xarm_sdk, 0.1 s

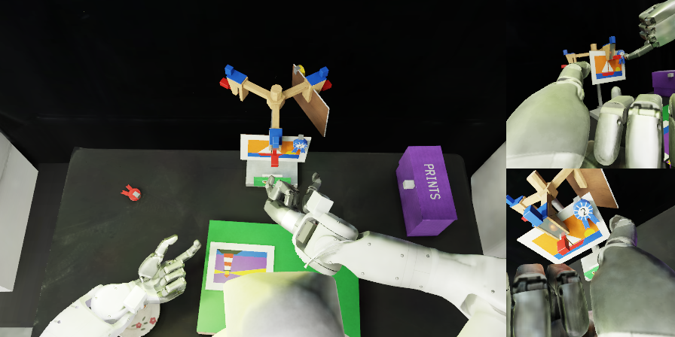R 511 -34 277, 99 -9 -5, -7 -95 29, 92, tips -62 -45 199, -60 -152 199, -22 -77 99, -1 -79 92, 17 -86 81. L 366 213 200, 56 -54 63, 0 -76 -65, 48, tips -50 71 198, -49 127 199, -20 76 100, 0 77 94, 19 84 83. Camera 49 44 1232, 45 1 -90, 2 -100 -1
right.set_servo_cartesian([511.0, -34.2, 277.1, 99.4, -72.6, 75.7])
right.set_gripper_position(825)
right.move_thumb(-61.9, -45.4, 199.4)
right.move_index(-59.9, -151.9, 198.8)
right.move_middle(-21.6, -77.0, 99.5)
right.move_ring(-1.2, -79.3, 92.0)
right.move_little(16.6, -85.6, 80.7)
left.set_servo_cartesian([366.0, 213.3, 199.7, -46.1, -24.9, -156.3])
left.set_gripper_position(426)
left.move_thumb(-50.1, 70.5, 198.2)
left.move_index(-48.6, 127.3, 199.2)
left.move_middle(-20.3, 75.8, 100.0)
left.move_ring(-0.1, 77.5, 93.9)
left.move_little(18.8, 84.4, 83.1)

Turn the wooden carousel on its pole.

right.set_servo_cartesian([522.6, -14.3, 273.3, 99.0, -83.2, 69.6])
right.set_gripper_position(846)
right.move_thumb(-61.8, -45.8, 199.5)
right.move_index(-59.6, -151.4, 199.0)
left.set_servo_cartesian([365.9, 213.0, 199.5, -46.2, -24.9, -156.4])
left.set_gripper_position(440)
left.move_thumb(-50.0, 70.7, 198.2)
left.move_index(-48.4, 126.8, 199.1)
left.move_middle(-20.4, 76.0, 99.9)
left.move_ring(-0.1, 77.5, 93.8)
left.move_little(18.7, 84.5, 83.0)
